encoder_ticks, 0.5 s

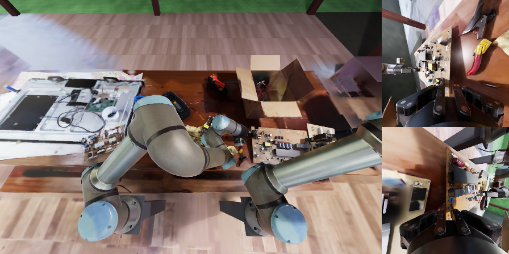R joints 20 -55 91 -86 -67 -76, 386 -697 45, 16 70 -70, -4 71 70, 14. L joints 27 -39 94 -195 -111 -63, 404 -372 40, 1 -79 -61, 16 60 -78, 15. Camera 75 2 775, 48 1 -88, 1 -100 -1
2273,1423,3081,1071,1285,1182,14,2356,1603,3117,-171,788,1333,15

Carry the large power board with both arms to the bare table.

2272,1433,3080,1062,1285,1181,28,2355,1615,3111,-178,790,1332,28
